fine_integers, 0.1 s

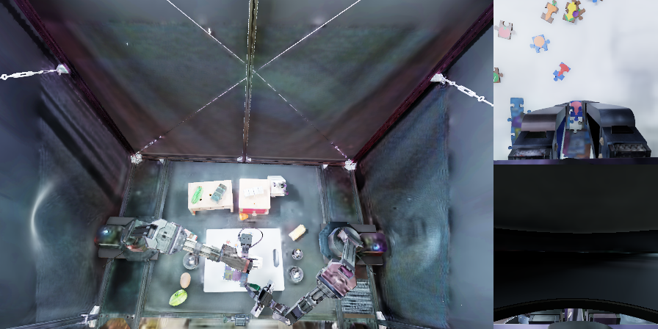R -189 -23 20, 53 78 -34, -83 56 -1, 0. L -96 -10 35, 14 -3 -99, -5 -100 3, 11. Camera -205 19 1252, 44 -2 -90, 2 -100 4
-18871,-2341,2024,-9353,17408,6404,0,-9559,-1007,3519,31018,-758,2214,1125

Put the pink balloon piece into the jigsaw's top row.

-18770,-2532,1615,-9383,17514,6307,0,-9898,-66,3313,31081,-1430,2352,794
